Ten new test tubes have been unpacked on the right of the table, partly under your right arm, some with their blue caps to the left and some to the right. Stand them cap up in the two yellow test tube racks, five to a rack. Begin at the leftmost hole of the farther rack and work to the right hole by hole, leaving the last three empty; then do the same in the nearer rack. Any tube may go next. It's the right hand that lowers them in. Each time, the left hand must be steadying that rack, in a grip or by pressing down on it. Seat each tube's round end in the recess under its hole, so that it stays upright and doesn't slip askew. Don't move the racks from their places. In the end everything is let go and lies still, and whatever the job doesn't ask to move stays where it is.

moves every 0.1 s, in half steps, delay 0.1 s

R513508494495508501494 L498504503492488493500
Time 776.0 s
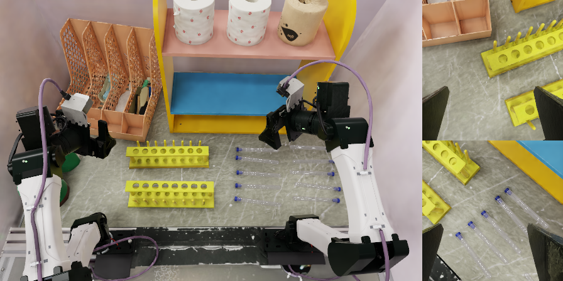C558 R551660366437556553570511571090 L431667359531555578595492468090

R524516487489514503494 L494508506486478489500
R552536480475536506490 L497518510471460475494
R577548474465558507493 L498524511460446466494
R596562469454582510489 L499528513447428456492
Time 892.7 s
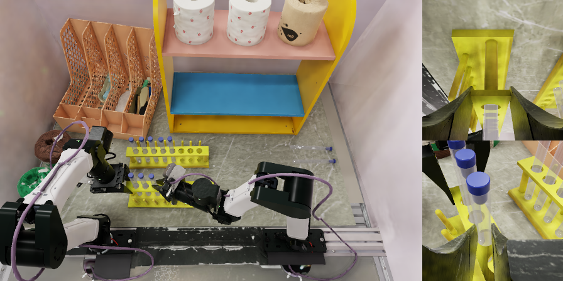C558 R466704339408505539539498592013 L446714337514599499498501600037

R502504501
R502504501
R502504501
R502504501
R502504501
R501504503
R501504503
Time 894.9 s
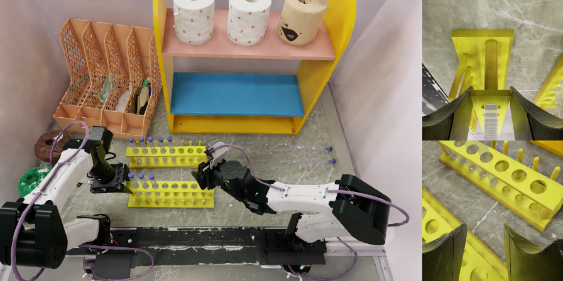C558 R503703354433533566574520565038 L446714337514599499498501600037

R664538564432576489500
R656520555434578497500
R652508546435578503500
R656506531439582505500
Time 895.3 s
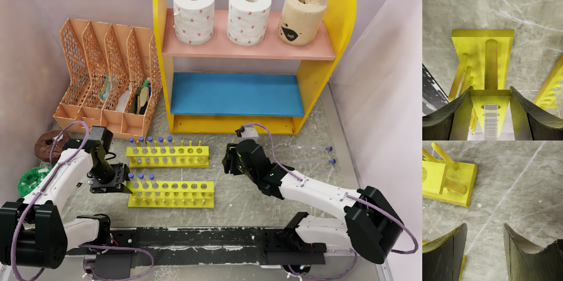C558 R530710367466559574594527522038 L446714337514599499498501600037

R656506520438582507500
R655506510439584508500
R658510502439584508500
R660506491441584509500
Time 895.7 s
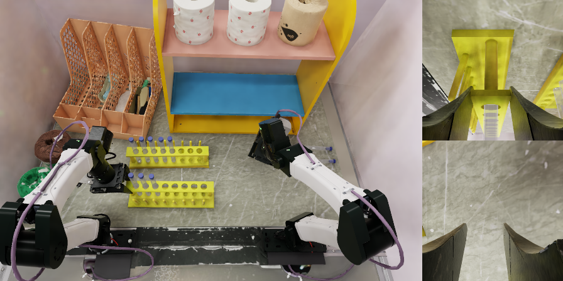C558 R556711374497577564592527471038 L446714337514599499498501600037

R660500487444584511500
R660496482447586510500
R661494481449588511500
R661494478452588510500
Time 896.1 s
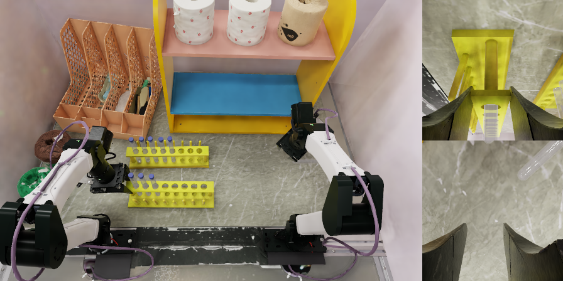C558 R583713376519591538567516428038 L446714337514599499498501600037

R662494476452590510500
R651498482458584507500
R640498484462580505500
R602510489470562503500
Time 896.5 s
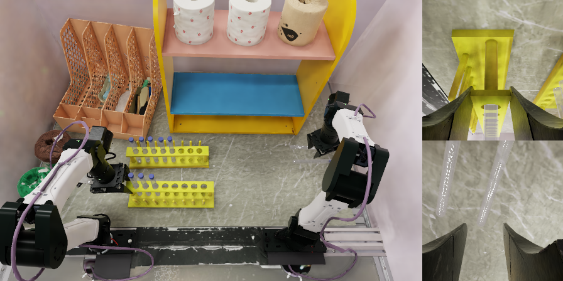C558 R606714377524596511533503406038 L446714337514599499498501600037

R574518493477548503500
R533520487483528501500
R512518484487516502500
R504502486493508500500
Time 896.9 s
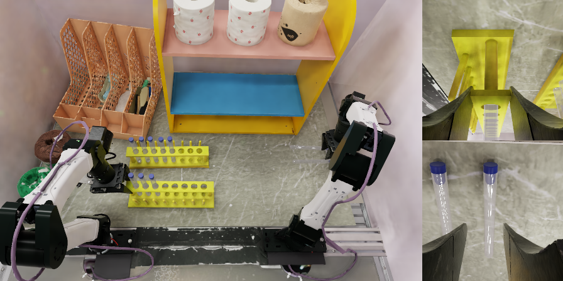C558 R621720379523597494508492401038 L446714337514599499498501600037

R504492486496506500500
R504492486496506500500
R504492486496506500500
R504492486496506500500
R502492485494506499500
R504492486496506500500
R503492488496504500500
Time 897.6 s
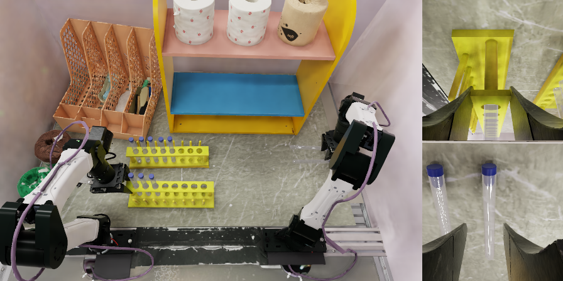C558 R621721378523597493506491401038 L446714337514599499498501600037

R503492490
R500492496
R500494500
R500494504
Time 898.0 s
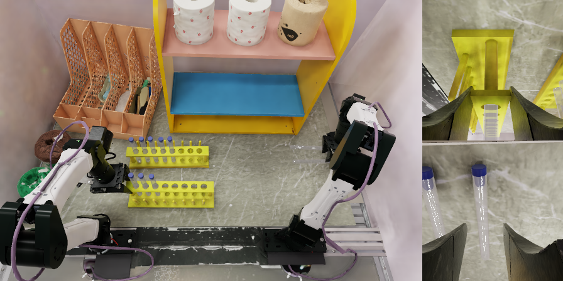C558 R621721376523597489504488401038 L446714337514599499498501600037

R501494505
R503494507
R501494505
R501496505
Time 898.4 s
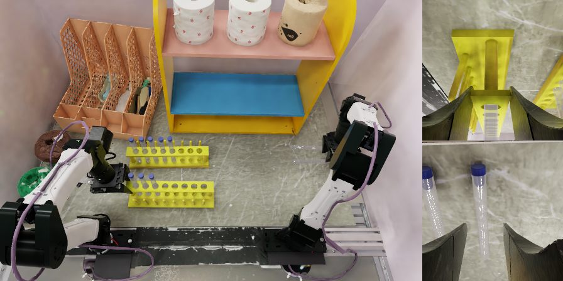C558 R621721376523597489504488401038 L446714337514599499498501600037

R501498503
hold
R488502504502500513500
R476506504503498525500
R471518506504500533500
R468534502502500539500
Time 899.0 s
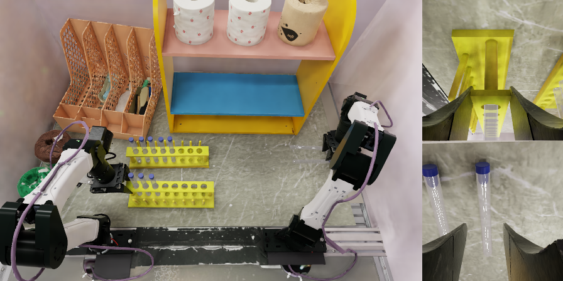C558 R621719378520598492504491401038 L446714337514599499498501600037

R472552500499500537500
R474562501496500533500
R481560500497498524500
R486556501500498516500
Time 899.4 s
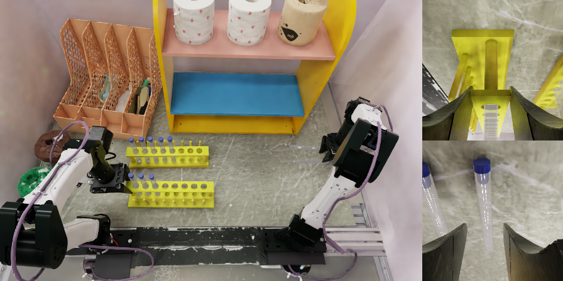C558 R619724377507599491503491400038 L446714337514599499498501600037

R488546497500498512500
R485542491495498511500
R482538484494498513500
R482536484493498512500
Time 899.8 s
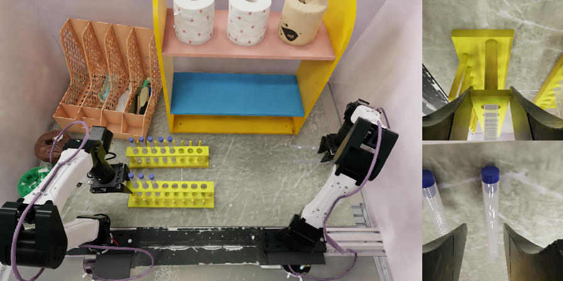C558 R619727379506600492503492400038 L446714337514599499498501600037

R482532484495498511500
R482530484494498510500
R482530484494498510500
R482528484494498510500
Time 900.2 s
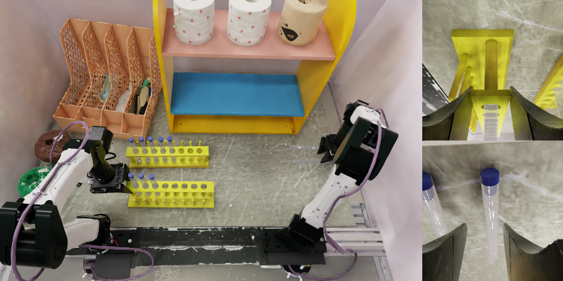C558 R619728379506600492503492400038 L446714337514599499498501600037

R482526487494498510500
R489518491498498508500
R497506498
R500500500
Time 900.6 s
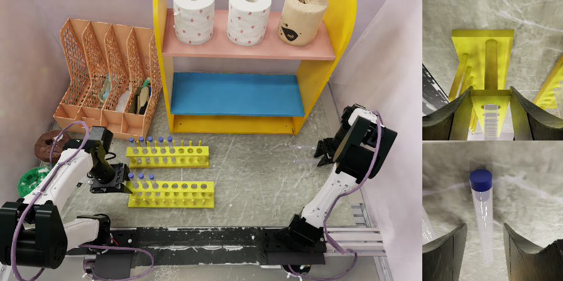C558 R617731377502599489504489401038 L446714337514599499498501600037

hold
hold
hold
R500500500500500500462
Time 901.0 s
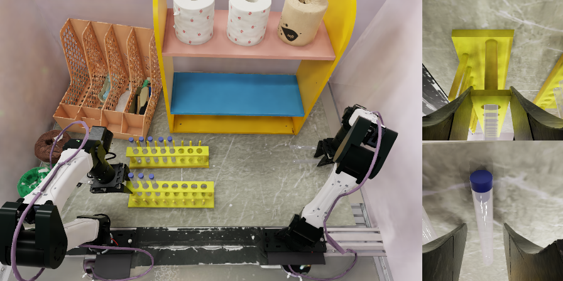C558 R617731377501599490504490401038 L446714337514599499498501600037

R500500500500500500462
R499498497498500499475
R499498497498500499488
R499498497498500499488
